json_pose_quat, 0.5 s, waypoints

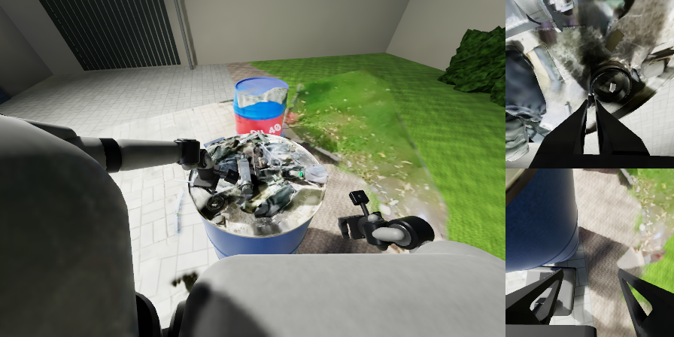R 347 -296 -17, 52 -8 -85, 8 -99 15, 89. L 456 215 37, -3 -2 -100, -99 15 2, 13. Base. Camera 66 60 556, 70 0 -72, -1 -100 0
{"right": {"position": [0.347, -0.296, -0.017], "rotation": [0.060, 0.960, 0.060, 0.266], "gripper": 0.089}, "left": {"position": [0.456, 0.215, 0.037], "rotation": [0.015, 0.650, -0.760, -0.002], "gripper": 0.013}, "base": [0.000, 0.000, 0.000]}

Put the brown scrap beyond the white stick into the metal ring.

{"right": {"rotation": [0.060, 0.960, 0.060, 0.267]}, "left": {"position": [0.430, 0.204, 0.036], "rotation": [0.010, 0.627, -0.779, -0.003], "gripper": 0.007}, "base": [0.000, 0.000, -0.001]}
